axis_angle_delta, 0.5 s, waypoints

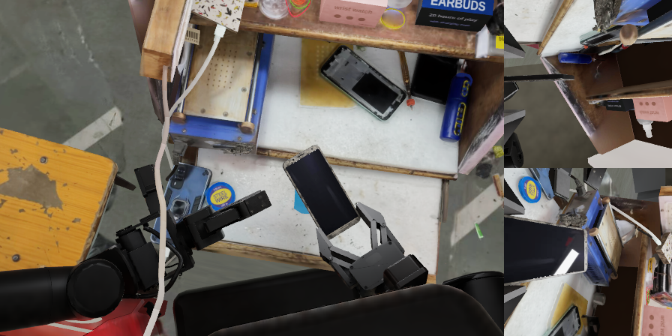R 206 -122 155, 87 34 -36, 37 -93 2, 70. L 258 0 171, 27 -96 0, -19 -5 98, 53. Camera 152 31 864, 23 -4 -97, -16 -99 0

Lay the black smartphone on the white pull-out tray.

right position: -1.1 -6.2 -9.8; rotation: -0.22 0.12 0.97 22.1; gripper: 5.0
left position: 0.0 0.0 0.0; rotation: -0.92 -0.40 -0.06 0.1; gripper: 5.4
